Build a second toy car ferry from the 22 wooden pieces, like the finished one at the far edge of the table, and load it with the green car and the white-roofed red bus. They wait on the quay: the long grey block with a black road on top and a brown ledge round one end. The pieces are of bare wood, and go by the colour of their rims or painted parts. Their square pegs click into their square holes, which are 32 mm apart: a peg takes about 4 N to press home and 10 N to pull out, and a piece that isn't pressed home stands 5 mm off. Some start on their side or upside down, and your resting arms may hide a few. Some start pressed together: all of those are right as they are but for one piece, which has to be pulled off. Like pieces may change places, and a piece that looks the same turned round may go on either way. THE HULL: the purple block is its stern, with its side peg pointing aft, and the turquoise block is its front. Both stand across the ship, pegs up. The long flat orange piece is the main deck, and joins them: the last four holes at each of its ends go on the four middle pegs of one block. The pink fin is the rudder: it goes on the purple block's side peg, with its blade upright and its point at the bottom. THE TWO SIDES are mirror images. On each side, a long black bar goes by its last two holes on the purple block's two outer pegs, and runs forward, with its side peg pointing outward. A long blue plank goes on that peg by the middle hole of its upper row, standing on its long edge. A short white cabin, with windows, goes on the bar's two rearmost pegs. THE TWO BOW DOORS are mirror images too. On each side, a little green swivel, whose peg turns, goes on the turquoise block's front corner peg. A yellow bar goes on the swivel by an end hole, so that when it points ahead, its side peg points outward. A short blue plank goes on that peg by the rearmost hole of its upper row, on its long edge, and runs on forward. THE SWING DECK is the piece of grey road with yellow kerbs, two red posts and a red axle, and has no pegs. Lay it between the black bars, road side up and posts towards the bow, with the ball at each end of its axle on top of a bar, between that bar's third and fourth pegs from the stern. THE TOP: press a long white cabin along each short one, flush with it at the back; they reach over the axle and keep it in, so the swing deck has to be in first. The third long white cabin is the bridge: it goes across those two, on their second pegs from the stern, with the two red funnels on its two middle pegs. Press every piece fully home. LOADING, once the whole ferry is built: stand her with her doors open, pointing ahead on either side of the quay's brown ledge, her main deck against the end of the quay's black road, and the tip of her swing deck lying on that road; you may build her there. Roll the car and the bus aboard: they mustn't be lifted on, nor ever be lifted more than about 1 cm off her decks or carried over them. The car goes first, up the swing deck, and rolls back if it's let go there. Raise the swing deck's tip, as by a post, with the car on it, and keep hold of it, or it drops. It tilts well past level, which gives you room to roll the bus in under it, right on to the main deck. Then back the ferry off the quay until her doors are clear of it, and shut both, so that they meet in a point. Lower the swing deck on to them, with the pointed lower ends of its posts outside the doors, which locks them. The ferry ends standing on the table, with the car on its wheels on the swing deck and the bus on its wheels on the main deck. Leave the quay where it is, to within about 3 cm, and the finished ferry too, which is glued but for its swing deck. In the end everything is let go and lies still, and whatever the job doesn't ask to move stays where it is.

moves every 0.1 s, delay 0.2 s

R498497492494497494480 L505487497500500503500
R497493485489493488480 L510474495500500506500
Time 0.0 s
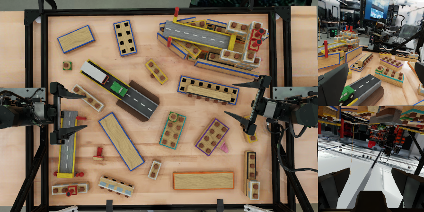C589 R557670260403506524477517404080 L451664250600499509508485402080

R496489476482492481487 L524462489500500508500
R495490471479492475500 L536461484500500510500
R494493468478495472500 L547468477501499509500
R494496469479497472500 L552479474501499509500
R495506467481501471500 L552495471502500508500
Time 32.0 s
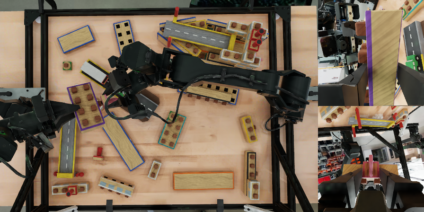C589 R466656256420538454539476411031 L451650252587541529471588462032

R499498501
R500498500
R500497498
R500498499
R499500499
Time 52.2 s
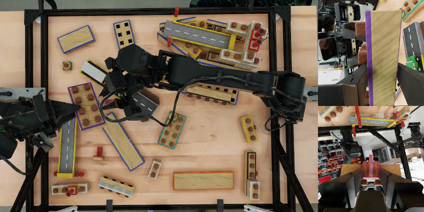C589 R464657255420539455539476411031 L452650252587540528471588463032

R500498500
R500498501
hold
R500500501
R499499502
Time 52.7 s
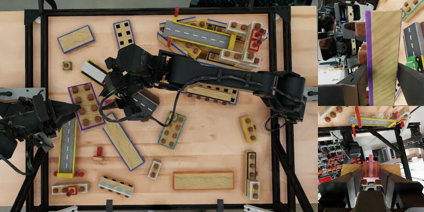C589 R464656255420539455538476411031 L452650252587540528471588463032

hold
R499500501
R499500502
R499501501
R499500500
R499502500
hold
R499502500
R500501500
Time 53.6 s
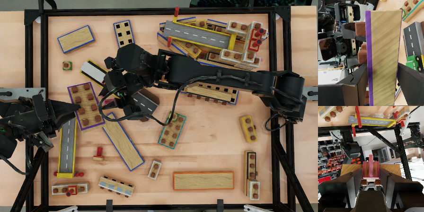C589 R464656255420538454539476411031 L452650252587540528471588463032

R500502499
R500502499
R500502499
R500502499
R500502498
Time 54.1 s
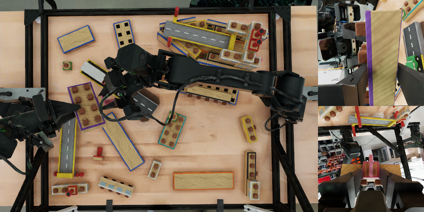C589 R464657255420538454539476411031 L452650252587540527471588463032

R500502498
R500502499
R501500498
R501500497
R500501497
hold
R500499499
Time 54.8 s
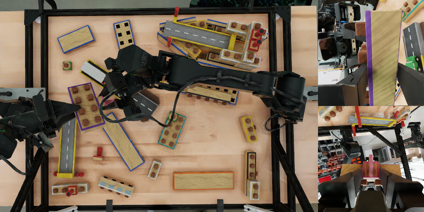C589 R464656255419538455538476411031 L452650252587540527471588463032

R500498500
R501498499
R500498500
hold
R500498500
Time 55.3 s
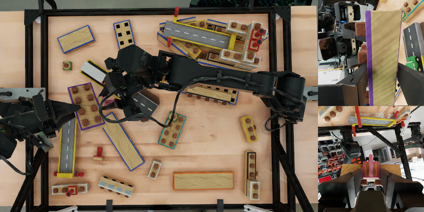C589 R464656255420539455538476411031 L452650252587540527471588463032

R500498501
R500498501
R500498501
hold
R500498501
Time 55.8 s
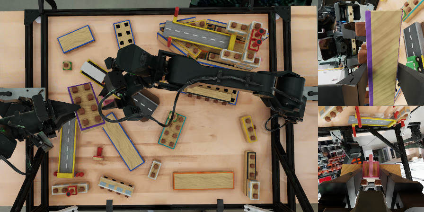C589 R464656255420539455538476411031 L452650252587540527471588463032

R499497502
R499499502
R499500500
hold
R499499500
R499498500
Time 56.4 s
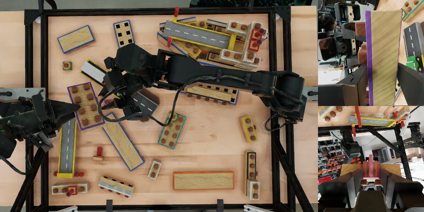C589 R464656255420539454539476411031 L452650252588540528472588462032

R498500501
R498499501
R499498499
R500498500
R500497500
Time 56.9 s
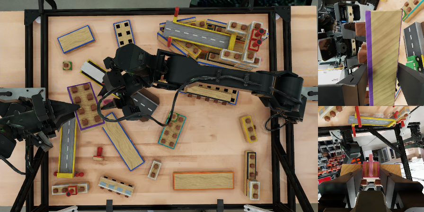C589 R463656255420539454539475411031 L452650252587540527472588462032

hold
R500497500
R500498500
hold
R499498500
R499498499
R499497499
R499497500
R500498500
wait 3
R499498499
R499497499
R500496500
hold
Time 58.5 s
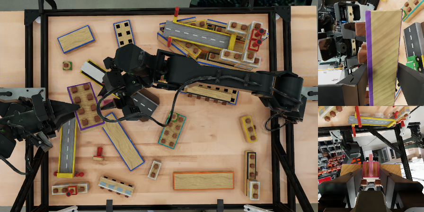C589 R463656255420539454538475411031 L452650252588540527472588462032

R499498500
R499498499
R499497500
R500498500
R500498499
R500500500
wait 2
R500498500
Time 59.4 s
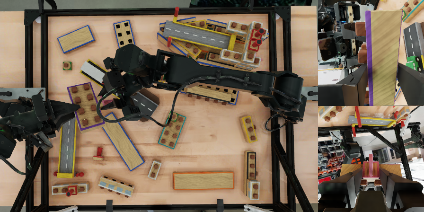C589 R463656255420539455538475411031 L452650252587540527471588462032

hold
hold
hold
R500498500
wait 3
R500498500
hold
R500498500
hold
R497496499
R495493497500499501490 L500500500
R496493498
R497495497
R498495498
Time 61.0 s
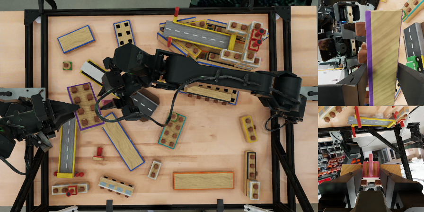C589 R463656255421540454539474411031 L451650252588540527472588462032

R498495498
R498496497
R498496498
R498495498
R499496498
R498495497
R498496498
R499495497
R499496498
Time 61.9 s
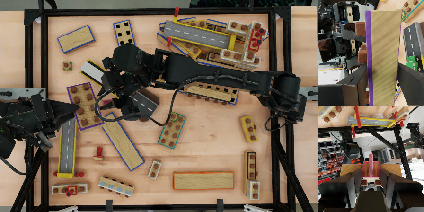C589 R463656255421540454539474411031 L451650252588540527472588462032

R500500500500500500490 L500501500
R502504501499500498490 L499500499500501500490
R502505503499500498490
R502506503500501498490 L500498500
R501504504
R501503502
R501502501
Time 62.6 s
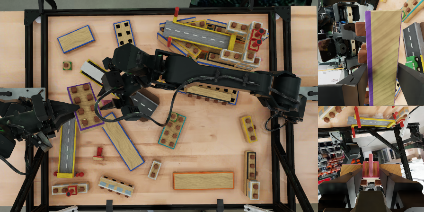C589 R463656255421540454539474411031 L451650252588540527471588462032

R501503501
R500503502
R500502502
R500502502
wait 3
R500500500
R500499501
R500500500500500500516
R500500500500500500516
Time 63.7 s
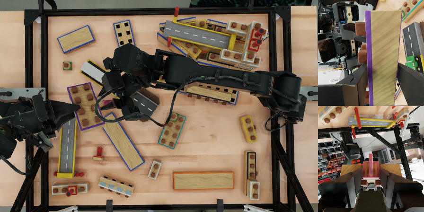C589 R463656255421541454538474411031 L452650252587541527471588463032

R500501500500500500514
hold
R500498497
hold
hold
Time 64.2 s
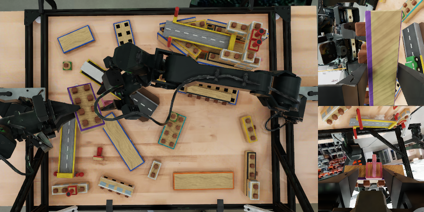C589 R463657256421541455537474411045 L452650251587541527470588463032

R511494506
R522489512
R534490501498500496515
R541494489496501493515
R544503472494502489509 L508506490498504502490
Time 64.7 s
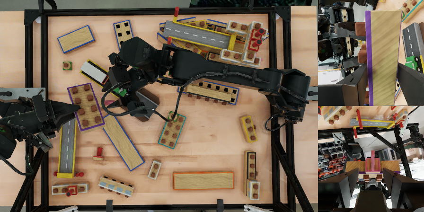C589 R471654259421542455537473411051 L452650251587541527470588463032

R545510463493503486500 L517511479495508504490
R539519456493503483500 L527520464490514507490
R533525454494504482500 L532525456487518508490
R512531453495505482500 L534528451485520509490
R496533453496506482500 L532530452484521509490
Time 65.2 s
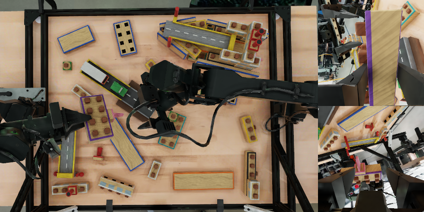C589 R492659240432556453524457413059 L461658239586550507456580459032

R491527462497505487500 L524524462487517507490
R493521471499503491500 L516518472489513505490
R496510487500502496500 L508510486495506503490
R498503495 L503503495498502501490
hold
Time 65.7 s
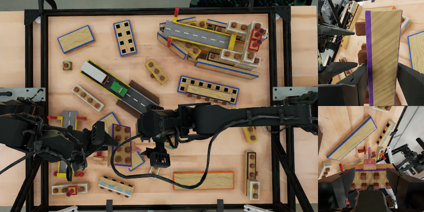C589 R491671223441568456508451413059 L472669223578558474437565457032

hold
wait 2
R495505497
R489511492
R486516490
R485515489
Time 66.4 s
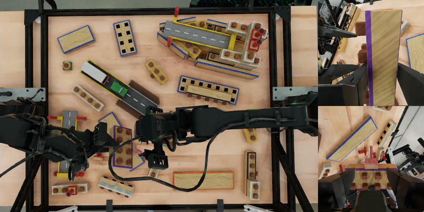C589 R489673222441568457508451413059 L472668223578558475438565457032

R487512491
R489511493
R494506496
R499502498
R500500500500500500460
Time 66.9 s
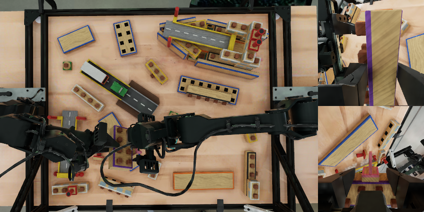C589 R484679218441568457508452413059 L472668223578558475438565457032

R500501501500500500460
R500500500500500500460
R501500500500500500471
R500499500500500500471
R500501500500500500471
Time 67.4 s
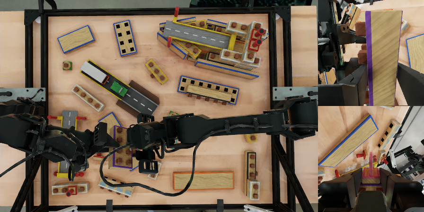C589 R484679218441568457508451413031 L472668223578558475438565457032

hold
hold
hold
hold
L499501500500500500517
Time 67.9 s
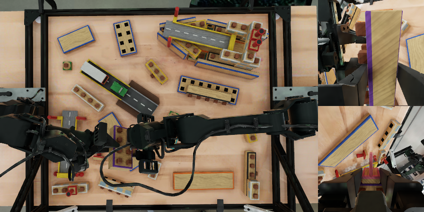C589 R484679218441568457508451413031 L472668223578558475438565457032

L500500500500500500517
L500500500500500500515
hold
hold
hold
hold
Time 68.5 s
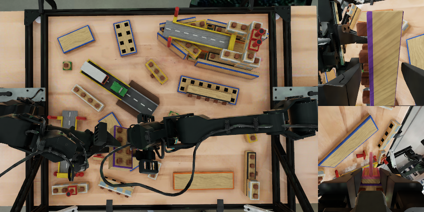C589 R484679218441568457508451413031 L472668223578557475438565457047

L489493504
L478485508
L475482511493494503532
L477480512485488506532
R511505494499501494490 L489482510477482508521
R522509487499503489490 L500485508473479509500
R540516480499506482490 L524490499476481507500
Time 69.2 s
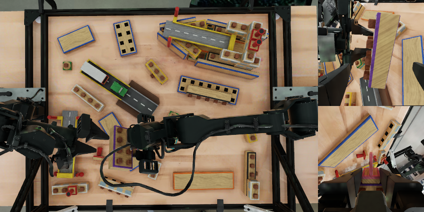C589 R485680218442569457507451413031 L463660228578558476442552438078

R551520476500508478490 L542494492480484506500
R558520480502510476490 L551499488485488504500
R560519482503510477490 L552505488489491503500
R562517488505511478490 L551512488491493502500
R563515492507510479490 L550516488491493502500
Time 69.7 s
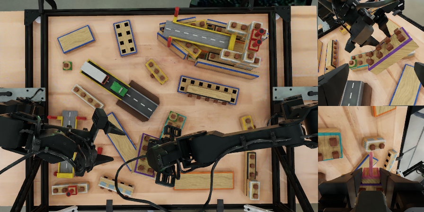C589 R510688208465587466478457413031 L482658224579557478459522412079

R564512498510510480490 L549520489491493502500
R564510502511510481490 L548522490492494502500
R564511508513511483490 L545527491492494502500
R564511512514511485490 L543530491492494502500
R546523510511507489490 L540535492492494502500
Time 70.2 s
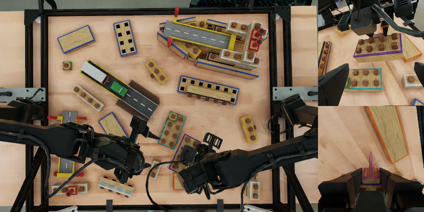C589 R542693208492599487452484414031 L506669220579557479469508405079

R527533507508504494490 L539536493493494502500
R511534504504501498490 L530531495494495501500
R504530502 L522525496495496501500
R500516500 L512513499497498500500
R501505500 L504504500
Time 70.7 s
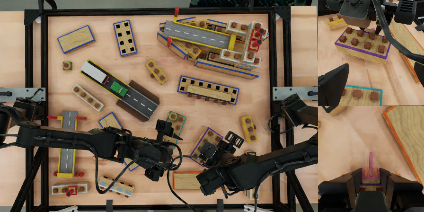C589 R556705212500600500445500417031 L522685217580557480478497403079

hold
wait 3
R500502500
R499504499499500499490
R499505499
R499505499499500499490
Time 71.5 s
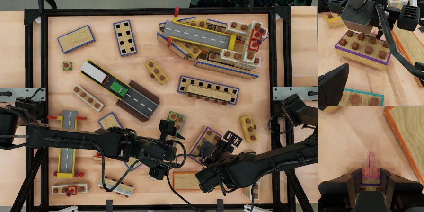C589 R556707212500600500445500417031 L524687217580557480479495402079

R499504500
R500504500
R500504500
R500505499
R500504500
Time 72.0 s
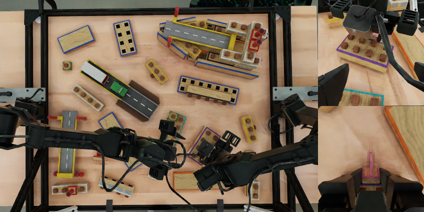C589 R555709211501600499445500417031 L524687217580556480479495402079

R500504500
R500505500
R500500500
R500500500
hold
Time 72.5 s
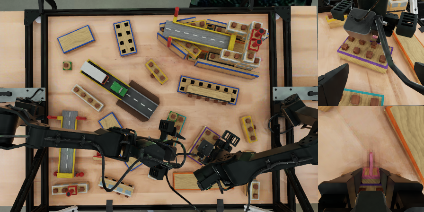C589 R555710211501600498445499417031 L524687217580556480479495402079

hold
hold
L488498496501497499500
R500500500 L476497493501495499500
R500501501500500500524 L461496492502492498500
R500501500500500500524 L453494494502489496500
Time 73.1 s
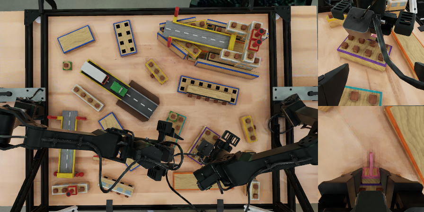C589 R555710211501600499445500417031 L519686215581556483482497402079

R500487500500500500521 L449495497501488495500
R501471501500500500505 L448496501500489494500
R496457502500504501527 L448497508500489493500
R492452503500508500527 L448499510500489493500
R477467507500522500516 L450499515498490493500
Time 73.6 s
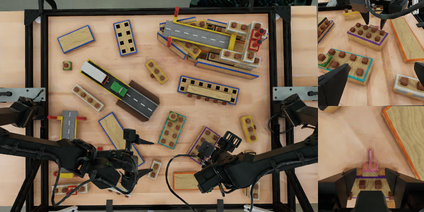C589 R555701212502600499444500417064 L494683214588548500499500400079

R464484512500534500500 L451500518498490492500
R458499517499540500500 L461501517498492493500
R459502519499540500500 L470502514499493494500
R460505522499539500500 L485501508499497497500
R460505524499539500500 L495501503
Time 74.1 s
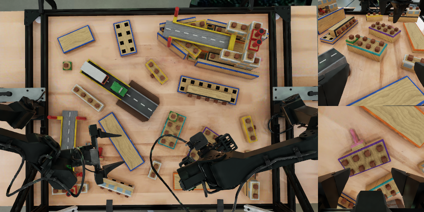C589 R538693217500600499409499458079 L473683221592537512514498401079

R462508527500539499500
R463508530500539500500
R471508525499532500500
R478506520499524500500
R490503510500512500500
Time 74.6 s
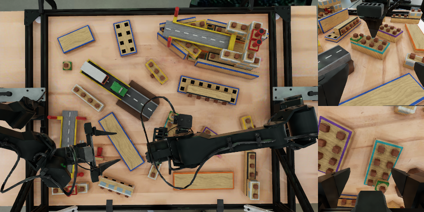C589 R519697230499600500403499524079 L471683222592536513515497401079

R497500503500504500500
hold
hold
hold
hold
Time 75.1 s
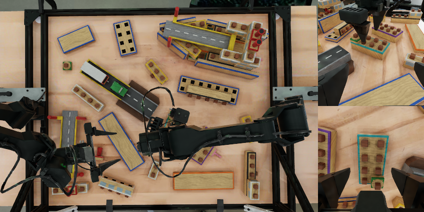C589 R516698232499600500405500533079 L471683222592536513515497401079

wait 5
R500502501
R500504501
R500505501500501500500
R499505500500502500500
R499503500
R500503500
R500503501
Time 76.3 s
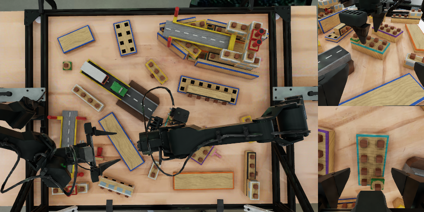C589 R516700232500600500406500534079 L471683222592536513515497401079

R500505501
R500505500500501500500
R500505501
R500504500
R500505500
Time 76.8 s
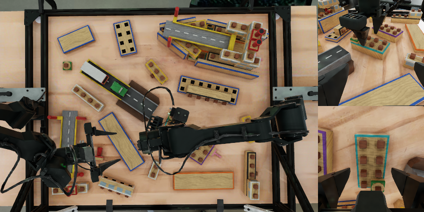C589 R516702232500600500406500535079 L471683222592536513515497401079

R500505500
R500503500
R500503500
R500505500
R500504501
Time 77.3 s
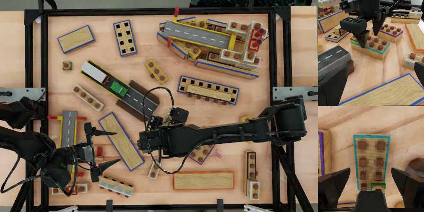C589 R516703232500600500406500535079 L471683222592536513515497401079

R501505500
R501503500
R500504501
R499504501
R500505500
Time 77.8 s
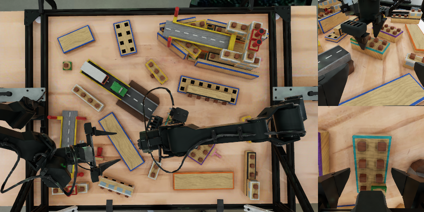C589 R516705232500600500406500535079 L471683222592536513515497401079

R500504499
R501503500
R501504500
R500504501
R499504501
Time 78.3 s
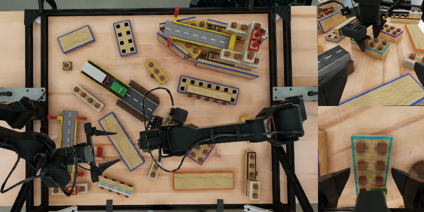C589 R516707232500600500406500535079 L471683222592536513515497401079

R500505500
R500503500
R500503500
R500504500
R500505500
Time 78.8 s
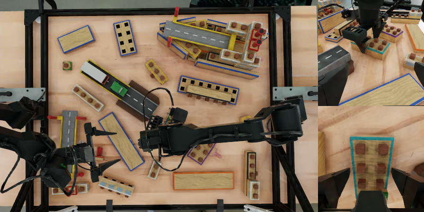C589 R516709232500600500406500535079 L471683222592536513515497401079

R500504501
R500505500
R500504500
R501505500
R500503500
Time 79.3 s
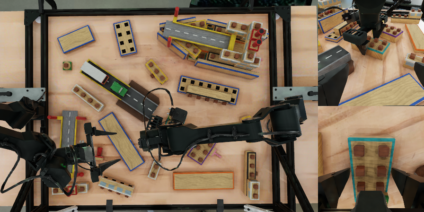C589 R516711232500600500406500535079 L471683222592536513515497401079

R500503501
R500504500
R500505500
R500500500
R500500500
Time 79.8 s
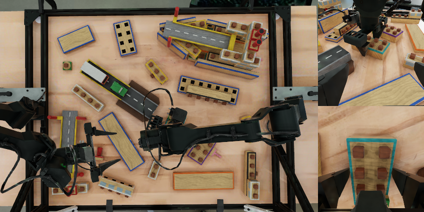C589 R516712232499600500406499535079 L471683222592536513515497401079

hold
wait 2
R501498500
R502493500
R501495500
R501497500
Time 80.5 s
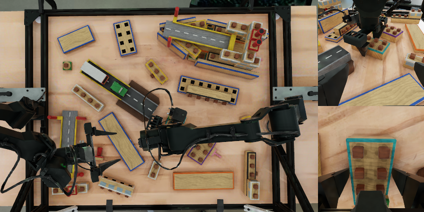C589 R516712232500600500406500535079 L471683222592536513515497401079

R500499500500500500460
R499500500500500500460
R500499500500500500460
R500499500500500501460
R500500501500500500460
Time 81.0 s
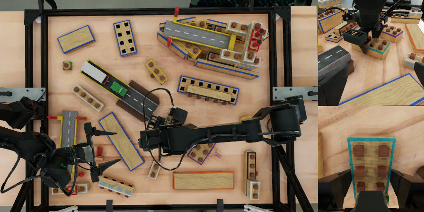C589 R516711232500600500406500535063 L471683222592536513515497401079

R500500500500500500460
hold
hold
hold
hold
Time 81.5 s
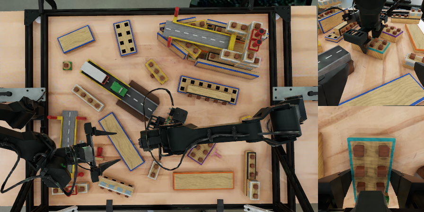C589 R516711232500600500406500535063 L471683222592536513515497401079

R500487500 L509504508500497500500
R500473502500501500490 L519507516500495500500
R493475515499512500490 L528511526500493499500
R487486528499522500490 L532514532500492499500
R488505523499518501490 L527512529499493499500
R495518510500508500490 L520509524500495499500
R499515501 L510505511
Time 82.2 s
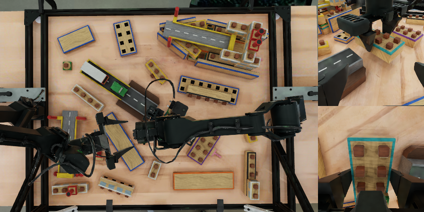C589 R512704240499600500416499554063 L483688234590535524527496404079

R500505500 L503501504
hold
hold
hold
hold
